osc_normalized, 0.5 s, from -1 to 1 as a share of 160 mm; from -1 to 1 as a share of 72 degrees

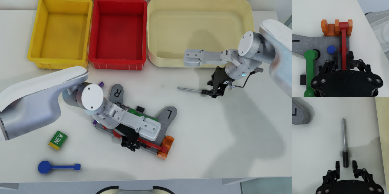R 517 -221 52, 4 21 -98, 99 -16 0, 27. L 345 -13 54, -22 -57 -79, -93 38 -1, 21. Camera 162 5 857, 37 -3 -93, 2 -100 3

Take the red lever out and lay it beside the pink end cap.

[0.000, 0.000, 0.000, 0.000, 0.000, 0.000, 0.22, 0.002, -0.003, -0.005, 0.001, 0.000, -0.003, 1.00]
